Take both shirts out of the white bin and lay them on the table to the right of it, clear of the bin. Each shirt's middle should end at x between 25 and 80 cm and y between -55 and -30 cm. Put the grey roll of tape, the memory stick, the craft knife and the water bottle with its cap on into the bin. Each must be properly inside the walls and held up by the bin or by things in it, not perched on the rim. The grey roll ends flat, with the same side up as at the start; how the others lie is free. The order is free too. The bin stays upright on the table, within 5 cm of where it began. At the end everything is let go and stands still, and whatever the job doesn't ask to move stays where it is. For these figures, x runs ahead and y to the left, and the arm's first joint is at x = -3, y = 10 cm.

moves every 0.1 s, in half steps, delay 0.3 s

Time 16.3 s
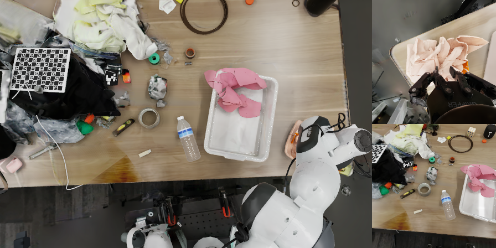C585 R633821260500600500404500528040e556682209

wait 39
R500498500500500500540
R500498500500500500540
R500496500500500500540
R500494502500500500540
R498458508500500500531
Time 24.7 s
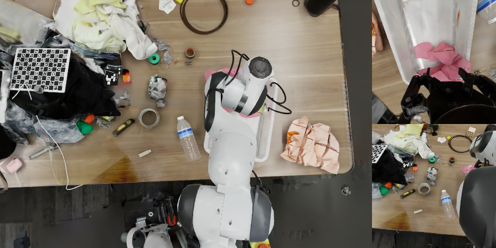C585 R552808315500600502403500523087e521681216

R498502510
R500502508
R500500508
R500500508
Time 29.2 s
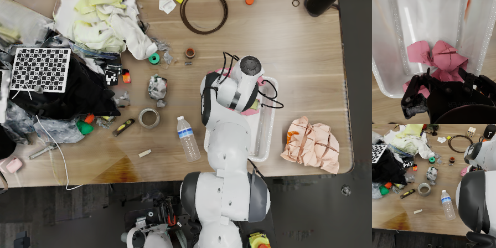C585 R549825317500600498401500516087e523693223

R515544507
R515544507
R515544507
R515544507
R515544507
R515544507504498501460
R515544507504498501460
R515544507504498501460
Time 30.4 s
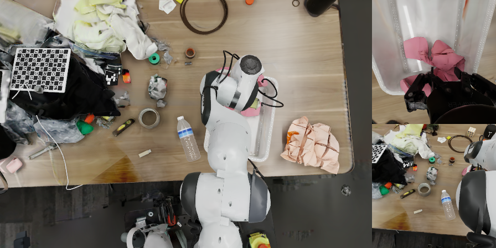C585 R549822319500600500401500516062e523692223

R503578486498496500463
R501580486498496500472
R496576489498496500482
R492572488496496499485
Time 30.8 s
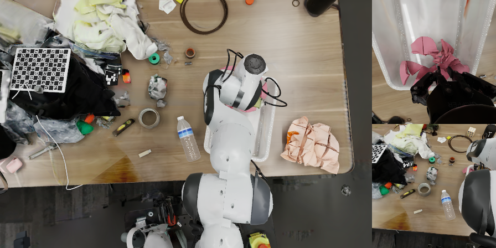C585 R551821319500600501401500516018e524691223

R492572488496496499485
R492572488496496499485
R492572488
R492572488
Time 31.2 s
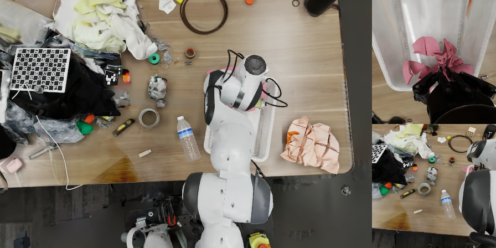C585 R552821319500600501401500516015e524692223

R492572488
R492572488
R492572488
R492572488
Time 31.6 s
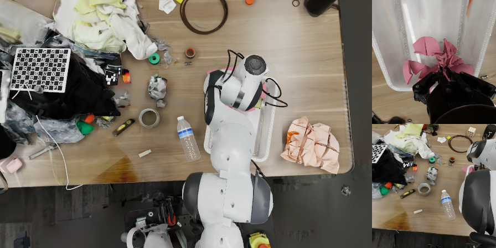C585 R552821319500600501401500516015e524692223

R492572488
R492572488
R492572488
R492570488
R492570488
R492570488
R492570488
R492570488
R492570488
R492570488
R492570488
R492570488
R492570488
R492570488
R492544480
R489518473
R489488465
R489456455
R490430449
R492408447
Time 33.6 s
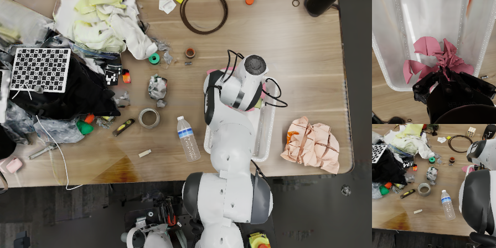C585 R552821319500600501401500516014e524690222

R495426456
R497450467
R499476473
R502496480500500500489
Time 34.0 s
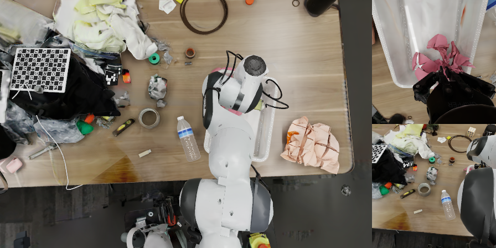C585 R550811315500600500401500515012e522684219

R503502486500500500490
R503502496500498500490
R501498504
R500496508
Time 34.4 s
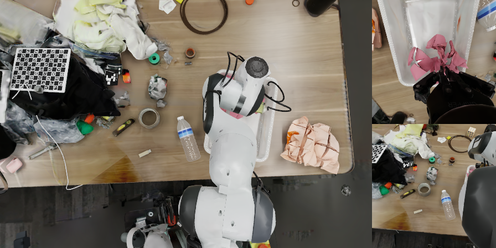C585 R550809311500600499401500515010e522680215

R500496508
R500498508
R501500506
R501502506
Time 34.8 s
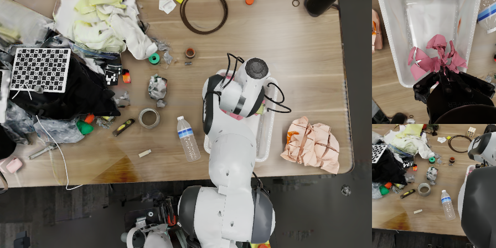C585 R550809311500600499401500515010e522680215

R499502504
R499502504
R499502504
R499502504
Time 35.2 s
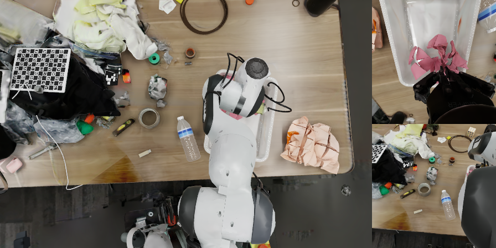C585 R550808311500600500401500514010e522680215

R499502504
R499502504
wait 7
R508468502502502498490
R514432503507504497490
R524388503509506494490
R529354498512506492490
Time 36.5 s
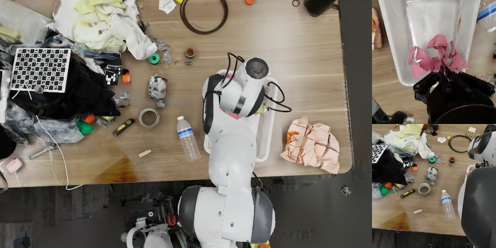C585 R550808312500600500401500514010e522679215

R542350492512508492490
R555362483510508492490
R568400477508508491490
R576434477504508493490
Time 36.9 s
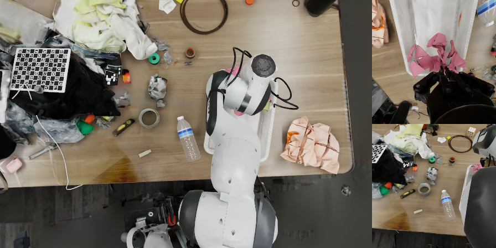C585 R555796317502600507401501516010e523676212

R580466480504508493490
R584484487504506493490
R591492494504504493490
R595494503506502493490
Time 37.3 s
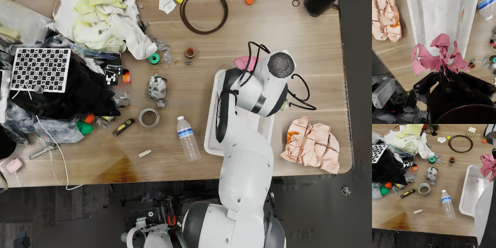C585 R566779318505599514402503520010e525669206

R596496512506502491490
R596500520508502491490
R593502523507502493490
R590504527507504493490
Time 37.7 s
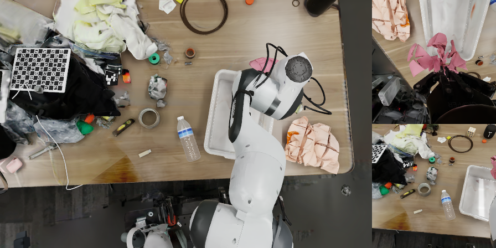C585 R578778317508598516403504522010e529670206

R592504527507504495490
R592504529509502496490
R592504529509502496491
R592502531509502496490
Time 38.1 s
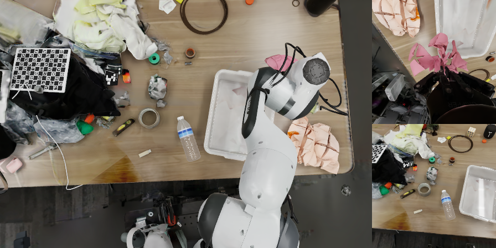C585 R593778318512598519403507524010e533673208

R592504531509502494491
R589506533511502494491
R589512533511504494491
R589518533511504494491
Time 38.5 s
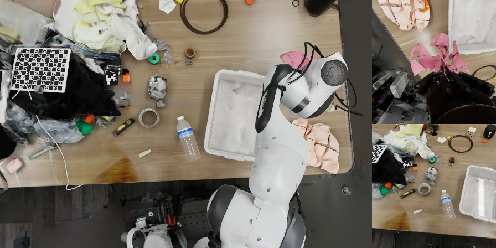C585 R609778321514596522404508527010e539678212

R587528532509504496491
R585536532509502496491
R577550530507500497491
R572562529507500497491
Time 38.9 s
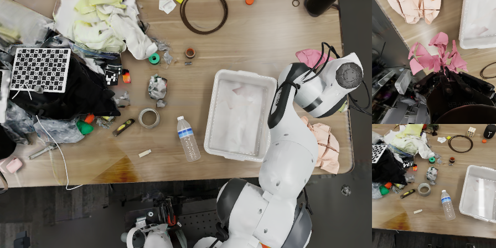C585 R622780323518595526405509529010e545684215

R557574528
R548582526
R536586524
R530588524
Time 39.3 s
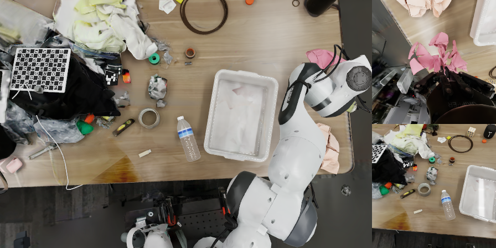C585 R633789325518594528405510530009e551693218

R524588521
R522588521
R518582520
R514572519
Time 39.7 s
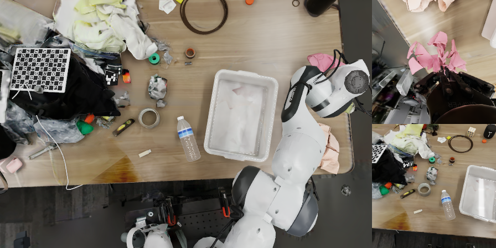C585 R637803326519594528405510531009e556703221

R510560518
R507536518
R505528515
R503522515
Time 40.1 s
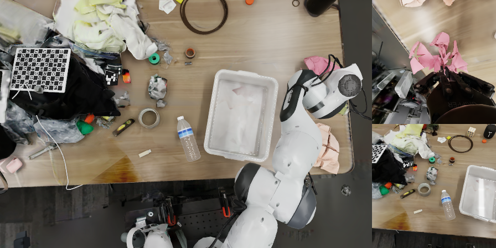C585 R639815326519594528405510531009e558712222

R501522513
R500526510
R498530508
R497534505
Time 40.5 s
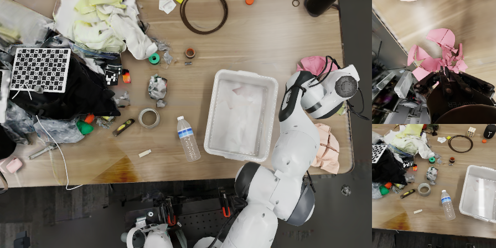C585 R640818327519594528405510530009e559716223

R495540503
R494544501
R494542499
R492538498
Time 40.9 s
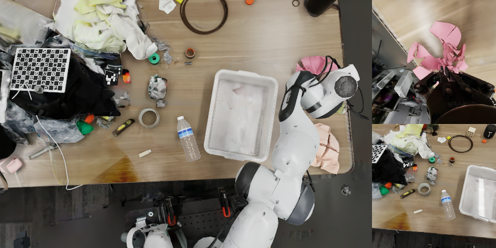C585 R641819328520593530405510531009e560718223

R491534496
R489532494
R489532494
R489532492
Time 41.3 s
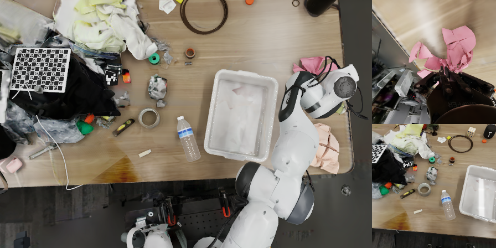C585 R641820329520593531405511531009e560719223

R489532492
R491532492
R491530492497498504540
R491530492497498504540
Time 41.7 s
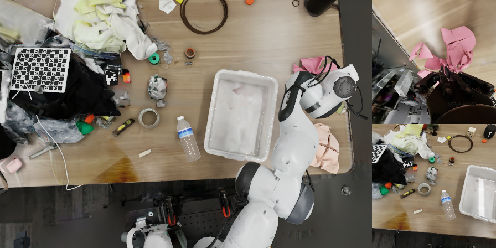C585 R641820329520593531405511531009e560719223

R491528492497498504540
R495512497498500502540
R492466498498500500532
R487434495498500502523
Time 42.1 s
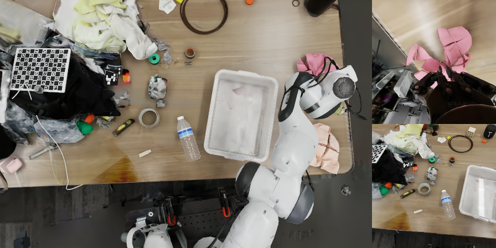C585 R640824328519594530405510530028e561720223

R465408483498502502514
R441384471495504503505
R417390458493508505500
R401408445493512507500
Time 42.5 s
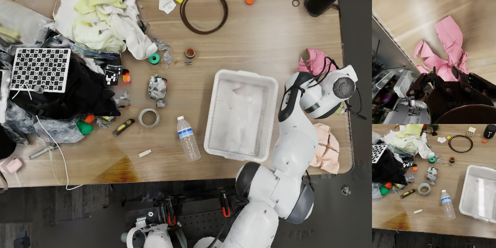C585 R641821329520593531405510530060e559717223

R393436433493516507500
R393458427493518507500
R395470425495520505500
R397472426495520503500
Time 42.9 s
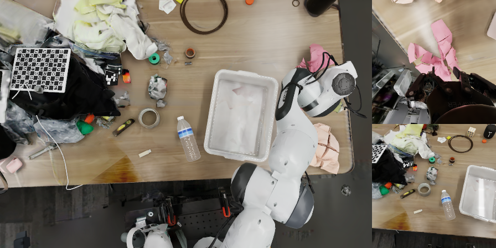C585 R630809328518594529405508531060e553705222

R399472426495520503500
R398468428497520504500
R400466430497518504500
R400466430499518504500
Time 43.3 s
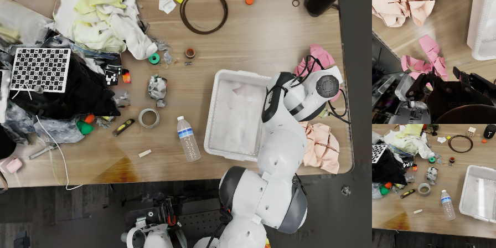C585 R616810321517595525407507537060e544694221

R402466431499518506500
R402468431499520506500
R402468433499520506500
R402468433499518504500
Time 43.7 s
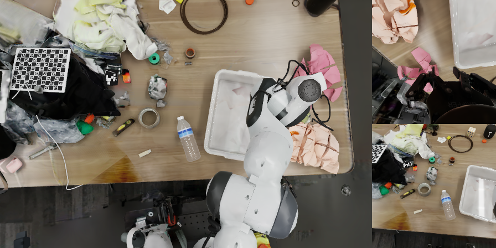C585 R602809315517596522410506542060e536687219

R401470435499518504500
R403470435499518504500
R403470435499518504500
R405470436499518504500
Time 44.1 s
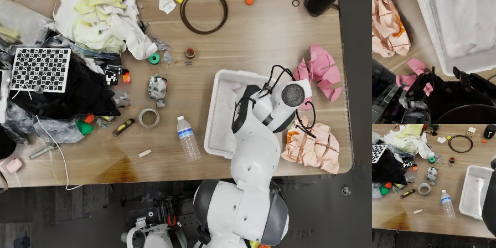C585 R590809310516597520412505547060e529681216

R405472436499518504500
R405472436499518504500
R407472434499518504500
R407474434499516504500
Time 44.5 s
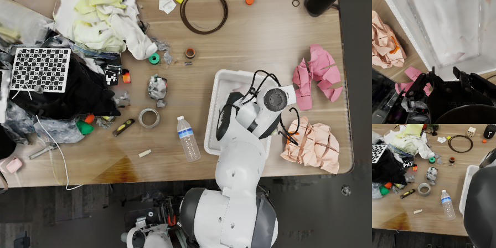C585 R576809304515597517415504553060e522676212

R407474434499516504500
R407474436499516504500
R409474436499516504500
R409476436499518504500
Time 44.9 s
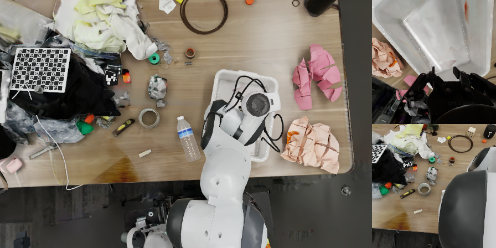C585 R562808298514598515419503558060e515672208

R409476436499518506500
R409478436499518506500
R409478436499516506500
R409480436499514506500
